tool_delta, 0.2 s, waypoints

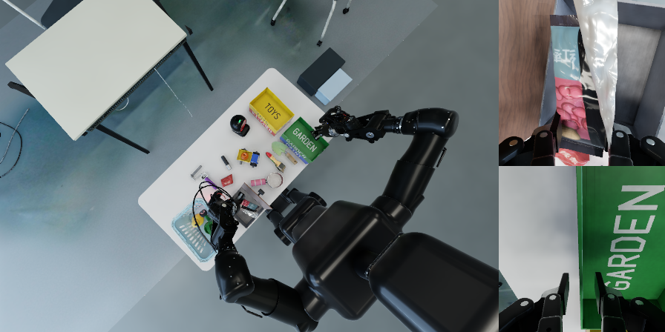R 362 935 289, -24 94 26, -72 1 -69, 31. L -49 915 -103, 25 97 5, -52 18 -83, 40. Camera 1047, 0 100 10, 100 0 0

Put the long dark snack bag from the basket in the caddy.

R503501511500501500499 L497504526500500500497
